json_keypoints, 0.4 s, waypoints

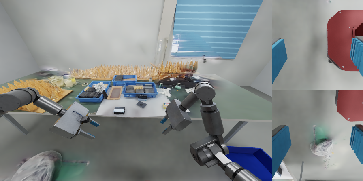R 380 -169 102, 3 39 -92, -100 4 -1, 61. L 332 218 138, 2 -61 -79, -100 -4 0, 62. Base. Camera 53 -1 561, 85 0 -53, 0 -100 0
{"right": {"points": [377.0, -215.7, 211.9, 420.9, -170.3, 102.1, 339.5, -166.8, 101.2]}, "left": {"points": [329.4, 291.9, 233.1, 291.2, 217.0, 138.2, 373.3, 220.0, 138.3]}, "base": [0.0, 0.0, 0.000]}

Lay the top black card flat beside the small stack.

{"right": {"points": [377.6, -216.3, 212.5, 421.6, -170.8, 102.7, 340.3, -167.2, 101.8]}, "left": {"points": [329.5, 291.9, 233.2, 292.0, 216.7, 138.4, 373.2, 220.3, 138.3]}, "base": [19.8, -2.0, 0.000]}
